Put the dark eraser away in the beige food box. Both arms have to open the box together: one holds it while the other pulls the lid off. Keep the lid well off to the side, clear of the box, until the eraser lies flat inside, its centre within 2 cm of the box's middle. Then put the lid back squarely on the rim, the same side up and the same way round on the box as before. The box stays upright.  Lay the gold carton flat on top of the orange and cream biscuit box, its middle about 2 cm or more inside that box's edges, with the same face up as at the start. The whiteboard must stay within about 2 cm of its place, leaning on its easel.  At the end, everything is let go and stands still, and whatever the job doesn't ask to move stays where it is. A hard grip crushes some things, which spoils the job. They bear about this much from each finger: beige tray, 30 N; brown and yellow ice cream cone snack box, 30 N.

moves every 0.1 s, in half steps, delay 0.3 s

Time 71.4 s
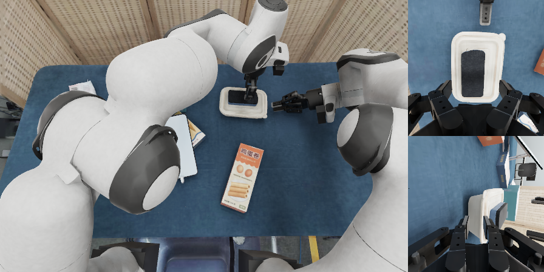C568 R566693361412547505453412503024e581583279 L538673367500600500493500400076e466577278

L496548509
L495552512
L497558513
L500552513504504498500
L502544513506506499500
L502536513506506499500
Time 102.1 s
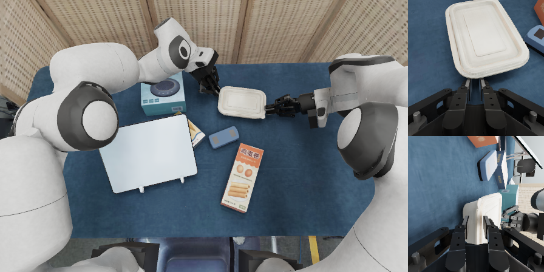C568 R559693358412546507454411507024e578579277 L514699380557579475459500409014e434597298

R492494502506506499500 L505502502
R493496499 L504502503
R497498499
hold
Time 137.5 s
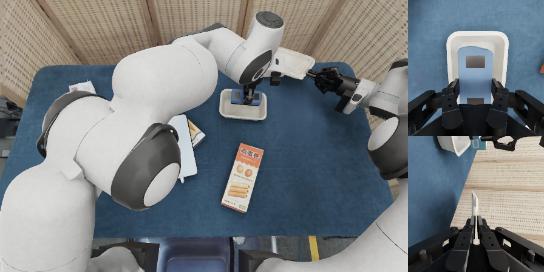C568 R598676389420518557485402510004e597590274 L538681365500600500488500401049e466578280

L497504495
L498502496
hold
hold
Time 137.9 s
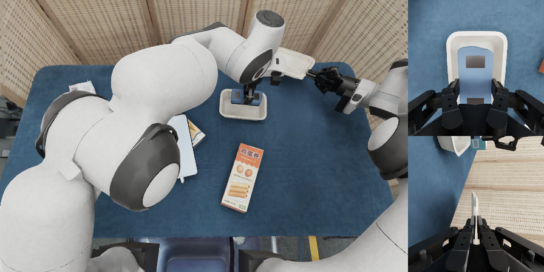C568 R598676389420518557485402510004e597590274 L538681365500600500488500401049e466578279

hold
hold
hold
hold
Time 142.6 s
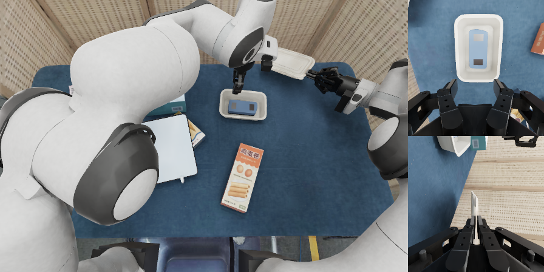C568 R598676389420518557485402510004e597590274 L527665367498600502488502401059e460568275

L499492498
L500496500
hold
hold
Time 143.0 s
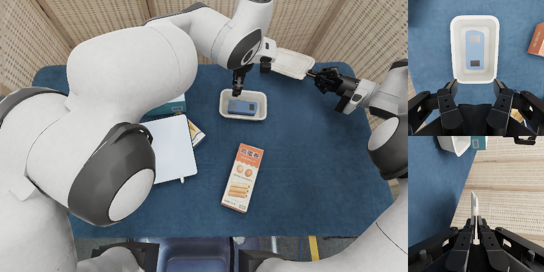C568 R598676389420518557485402510004e597590274 L527666365499600500487500401059e459567274

L502504504
L502502504
L502502504
L502502504
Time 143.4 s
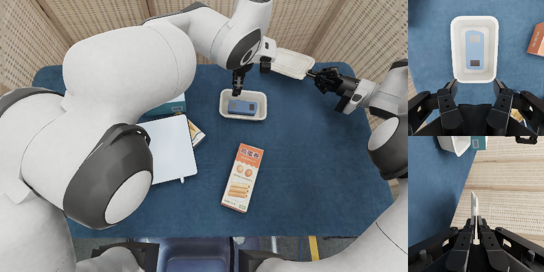C568 R598676389420518557485402510004e597590274 L527665365500600501487501401059e458567274

L502502504
L502502504
L502502504
R496500497 L502502504500498500460
R492500493500496500496 L502502504500498500460
R480498483501492502496 L502502504500498500460
R471496474501488502496 L502502504500498500460
R456490462502482504496 L502502504500498500472
R446486451503476505496 L502502504500498500482
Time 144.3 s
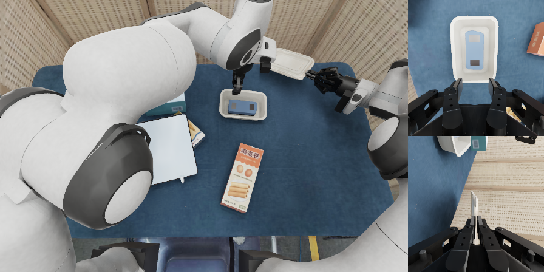C568 R597676388420518557485402510004e597590274 L527665365500600501487501401036e458567274

R438484444503474505496 L502502504500500500493
R436484441503472505496 L502500504
R433488440503472505496
R432490438501470506496
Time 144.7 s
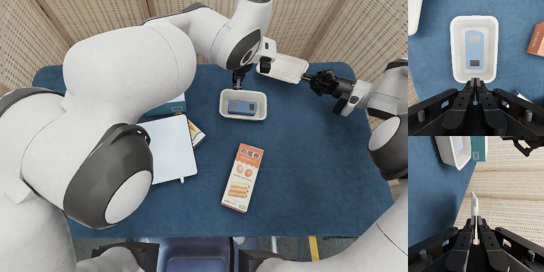C568 R591676384415518549484402509004e596589274 L527666365500600501487500401002e458567274

R430494439500470504496
R430498439502470504496
R430500442502470504496
R431502441502472504496
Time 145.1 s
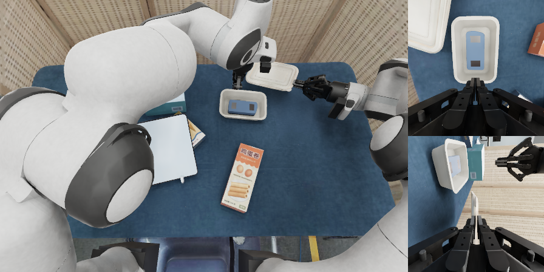C568 R582675375408516537486401506004e595587274 L527666365500600501487501401002e458567274

R449500459502480504496
R456502462502482504496
R461502464502482504496
R464502465501482502496
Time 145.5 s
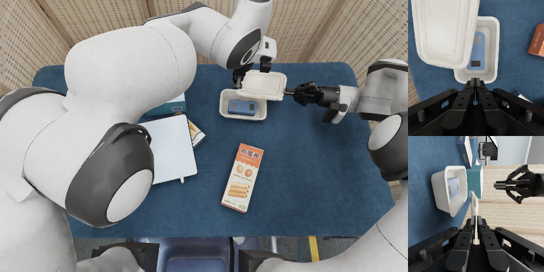C568 R572676367404514523487401504004e594586274 L527666365500600501487501401002e458567274

R473502473501486502496
R475502477501488502496
R477502478501488502496
R478502480501490502496
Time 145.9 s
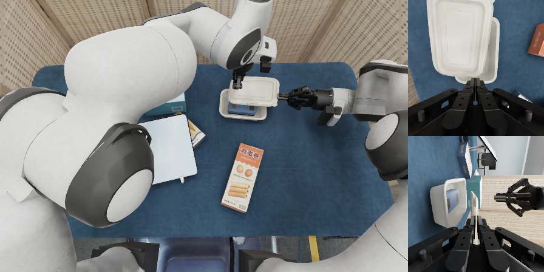C568 R566677362402513516487401502004e593586275 L527666365500600501487501401002e458567274

R481502481499490503496
R483502484499492503496
R483502484501490502496
R483504484501490502496
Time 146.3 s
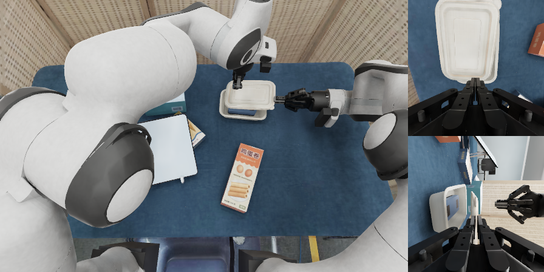C568 R564677360402513512487401501004e592586275 L527666365500600501487501401002e458567274

R486504485501492502496
R488502490501494502496
R492502493
R495500494
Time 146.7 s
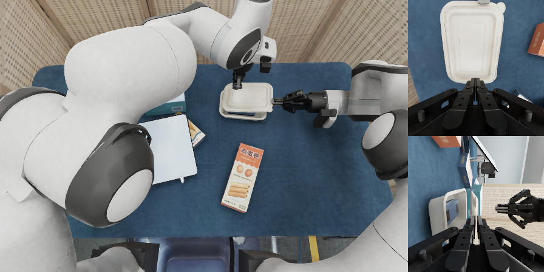C568 R561678358401513509487401501004e592586275 L527666365500600501487501401002e458567274

R497500495
R497500495
R498502496
hold
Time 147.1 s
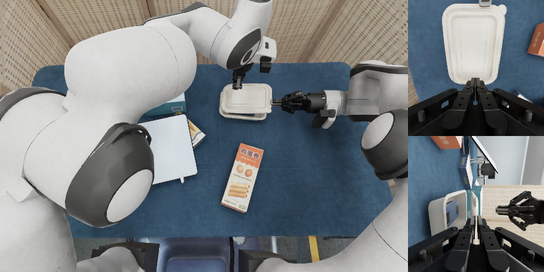C568 R561678357401512508488401501004e591586275 L527666365500600500487500401002e458567274

hold
hold
R502502504
R502500504
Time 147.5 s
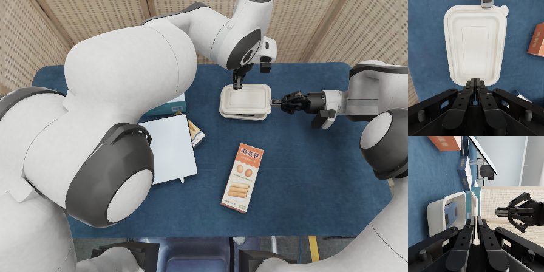C568 R560678357401512506488401501004e591586276 L527666365500600500487500401002e459567274

R502500504
R502500504
R500510509501500506496
R497520513502498513496
R499522512502500513496
R499520512501500511496
R499520512500502504496
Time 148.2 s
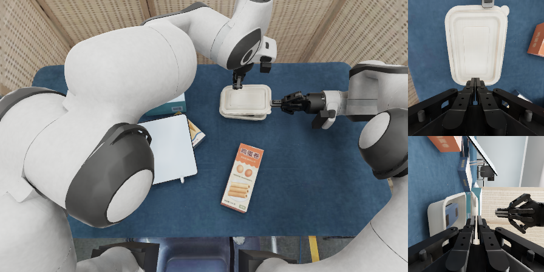C568 R560678356401511506489401501004e591587276 L527666365500600500487500401002e459567274

R500516513500502500496
R500516513500504496496
R499518512501502493496
R501526511500502491496
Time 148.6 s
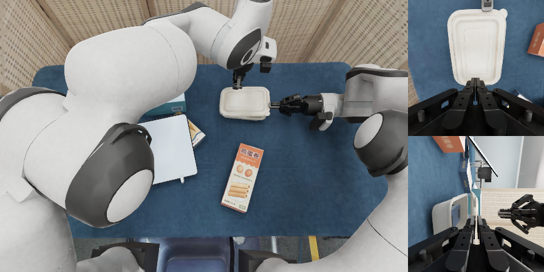C568 R560681356400509504491400501004e592591278 L527666365500600500487500401002e459567274

R500530509499502489496
R502534508500502487496
R503536505499502485496
R502530504498502487496
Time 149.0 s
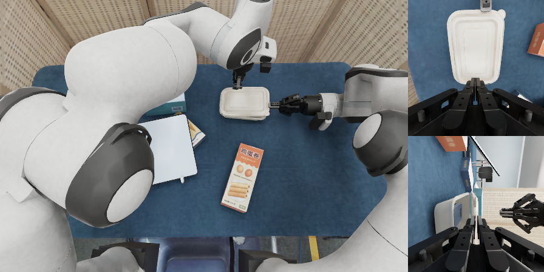C568 R560683357401510505490400501004e592591278 L527666365500600500487500401002e459567274

R502532504498502487496
R502534504498502487496
R501538502499502485496
R503542501498502483496
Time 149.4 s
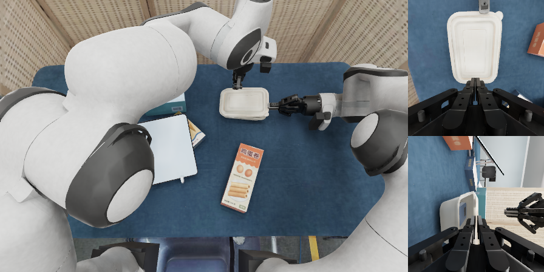C568 R560685357401513505487401501004e591591278 L527666365500600500487500401002e459567274

R503540501499500485496
R502534499498500487496
R502530499498502487496
R502528499497502490496
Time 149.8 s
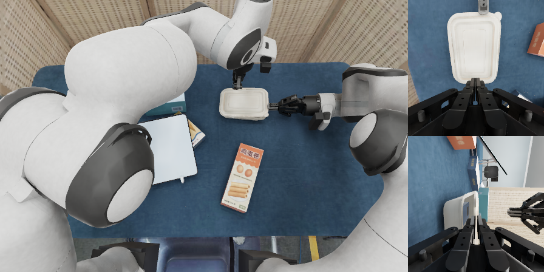C568 R560686358401515505485401501004e590591279 L527666365500600500487500401002e459567274

R502528499497502490496
R502528499497502490496
R500524500498502492496
R500516500
R498508501
